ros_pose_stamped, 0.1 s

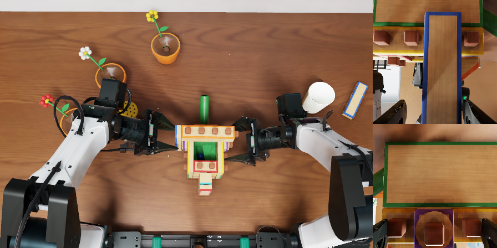R 262 -83 85, 1 86 -51, -100 1 0, 77. L 259 65 150, -2 -86 -52, 100 -1 -2, 46. Camera 24 31 901, 34 0 -94, 0 -100 0
right_pose: {position: {x: 0.2618, y: -0.0826, z: 0.0846}, orientation: {x: -0.611, y: 0.616, z: 0.350, w: 0.353}}
right_gripper: {position: 0.0769}
left_pose: {position: {x: 0.2590, y: 0.0653, z: 0.1496}, orientation: {x: 0.615, y: 0.617, z: -0.354, w: 0.340}}
left_gripper: {position: 0.0461}

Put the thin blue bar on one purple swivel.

right_pose: {position: {x: 0.2618, y: -0.0825, z: 0.0846}, orientation: {x: -0.611, y: 0.616, z: 0.350, w: 0.353}}
right_gripper: {position: 0.0365}
left_pose: {position: {x: 0.2610, y: 0.0644, z: 0.1526}, orientation: {x: 0.615, y: 0.613, z: -0.354, w: 0.347}}
left_gripper: {position: 0.0467}
